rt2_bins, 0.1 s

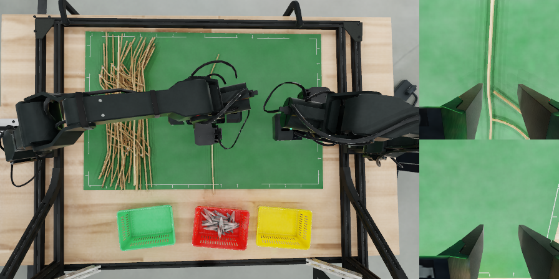R 38 -257 117, 0 -3 -100, 1 -100 3, 29. L 88 -11 55, 2 -10 -99, -2 99 -10, 29. Camera 0 0 703, 2 -3 -100, -1 -100 3

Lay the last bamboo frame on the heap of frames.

0 128 128 128 128 128 128 159 127 126 126 128 128 128 159
